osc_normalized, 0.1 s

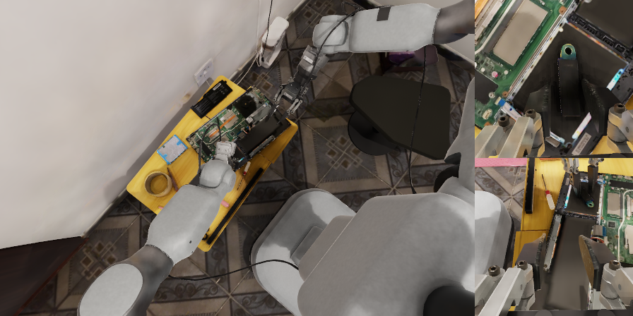R 379 -233 143, -4 76 -65, 100 5 0, 35. L 426 -42 20, 17 -30 -94, -87 -48 0, 29. Camera 287 71 965, 12 -14 -98, -76 -65 0

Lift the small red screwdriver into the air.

[0.000, 0.000, 0.000, 0.000, 0.000, 0.000, 0.32, -0.003, 0.003, 0.017, 0.000, 0.000, 0.000, 0.42]
